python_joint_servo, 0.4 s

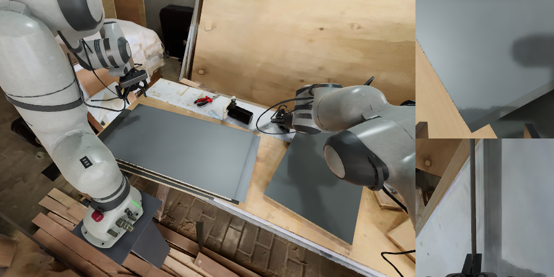R joints 48 56 -24 -87 117 148 -29, 697 -2 25, 44 62 -65, -37 -53 -76, 3. L joints -17 8 47 -136 -13 137 153, 426 658 131, -4 -8 -100, -91 42 0, 88. Camera -123 -5 744, 59 28 -76, 43 -90 0
right.servo_j([0.835, 0.986, -0.416, -1.515, 2.033, 2.577, -0.498])
right.gripper.move(0.003)
left.servo_j([-0.302, 0.138, 0.827, -2.365, -0.224, 2.390, 2.674])
left.gripper.move(0.088)

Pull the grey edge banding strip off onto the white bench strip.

right.servo_j([0.835, 0.966, -0.416, -1.543, 2.037, 2.573, -0.512])
right.gripper.move(0.014)
left.servo_j([-0.296, 0.136, 0.818, -2.365, -0.214, 2.387, 2.727])
